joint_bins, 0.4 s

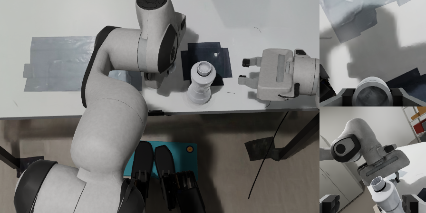R joints -35 19 23 -116 75 101 -54, 597 -205 210, 20 96 -19, 80 -27 -54, 75. L joints -27 42 10 -78 -18 118 -32, 679 -23 88, -6 -15 -99, 92 -40 0, 39. Camera 139 7 1127, 37 0 -93, -1 -100 0

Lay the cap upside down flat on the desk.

125 134 125 117 138 141 53 254 124 143 132 133 132 135 126 112
